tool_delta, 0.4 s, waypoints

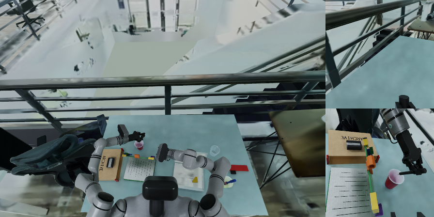R -52 981 417, -51 75 43, 28 -32 90, 41. L -182 1040 571, 72 51 46, 52 3 -85, 15. Camera 1233, -2 78 62, 100 3 0

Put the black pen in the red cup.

R528469520506496491492 L495492499502505496485
